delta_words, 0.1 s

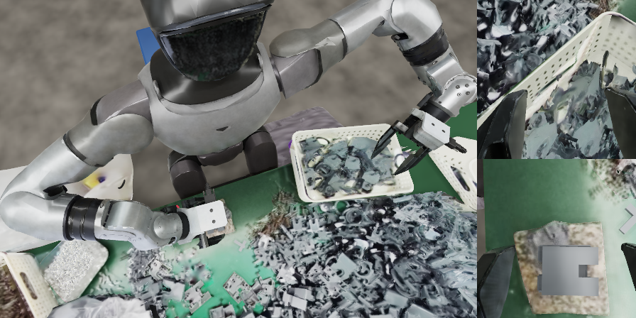R -47 600 32, 54 83 15, 25 1 -97, 68. L 301 525 140, -52 58 -62, -77 -2 63, 49. Camera 668, 0 96 27, 100 0 0

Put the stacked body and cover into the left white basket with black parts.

R left 1 tipaway 0 open 1 L right 19 up 9 near 4 tipnear 1 ccw 5 open 1
